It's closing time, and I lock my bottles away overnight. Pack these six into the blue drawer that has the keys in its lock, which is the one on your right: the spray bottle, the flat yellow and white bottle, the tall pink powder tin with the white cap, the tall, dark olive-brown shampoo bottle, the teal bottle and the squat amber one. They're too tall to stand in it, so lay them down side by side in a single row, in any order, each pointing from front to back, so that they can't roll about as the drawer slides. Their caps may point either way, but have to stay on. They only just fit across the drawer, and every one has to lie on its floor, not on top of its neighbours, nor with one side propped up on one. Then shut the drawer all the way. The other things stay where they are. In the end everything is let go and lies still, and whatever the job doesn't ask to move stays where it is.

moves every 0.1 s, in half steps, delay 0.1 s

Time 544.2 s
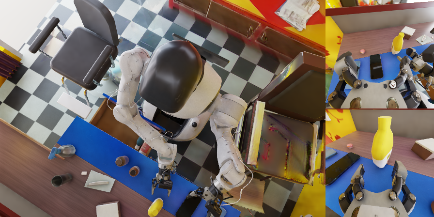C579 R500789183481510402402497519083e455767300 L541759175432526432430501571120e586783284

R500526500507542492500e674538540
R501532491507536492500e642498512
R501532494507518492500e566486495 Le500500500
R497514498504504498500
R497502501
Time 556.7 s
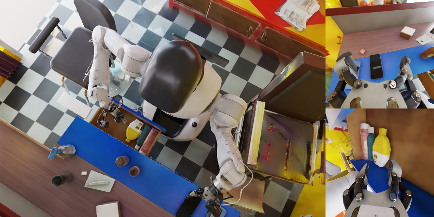C579 R443817290544567440432568526056e425745398 L541759175432526432430501571120e586783284

R479484492497508512505
R456468483492518525505
R446458477489522531508
R445460479490520529506
R444458476488520528508
R443458475487520530506
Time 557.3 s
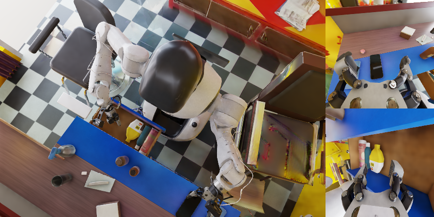C579 R431810285518569430423554533066e430745402 L541759175432526432430501571120e586783284

R443458475489520531508
R444458474489520531506
R443460471489520531508
R441460470489520531506
R467476481493510516500
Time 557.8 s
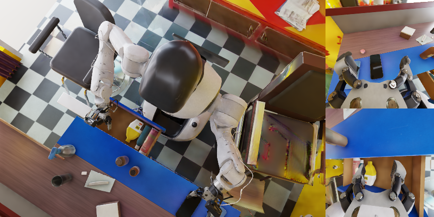C579 R415800278486563424418535544077e432746403 L541759175432526432430501571120e586783284

R468480479493510516506e497516489
R449476472490516524505e492520482
R465480477493510516500
R463488476493510516506
R444486469490516524505
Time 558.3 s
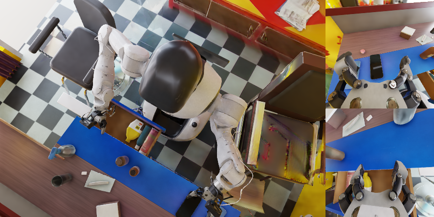C579 R405795272468554422418525551085e431750399 L541759175432526432430501571120e586783284

R460490477493512519500
R461490475493512519506
R445490467490516524506
R460492474493510516500
R459492471493512516506
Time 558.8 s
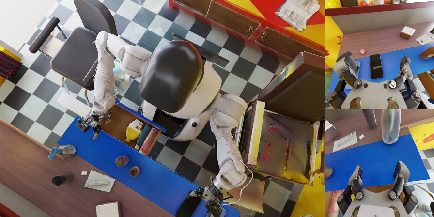C579 R393793266449540424421513560093e427754393 L541759175432526432430501571120e586783284

R445490467490516524505
R462494473493512516500e510542467
R468494476494512515505e515542467
R463492476493514516505
R465494477494512515500
